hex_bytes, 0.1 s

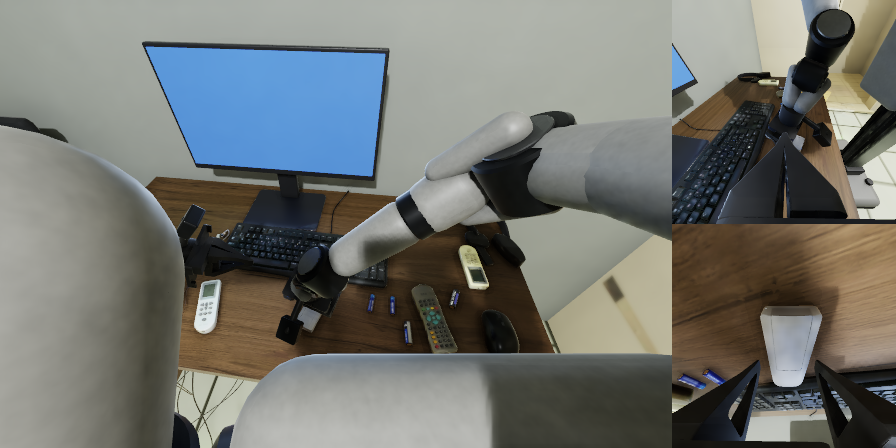R -47 577 317, 11 97 24, -91 0 42, 67. L -170 416 307, 97 25 0, 0 0 -100, 0. Base. Camera 597, 0 72 70, 100 1 0

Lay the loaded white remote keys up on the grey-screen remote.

7FE8098047F58067FE3D8800800800800800800FFF800800800
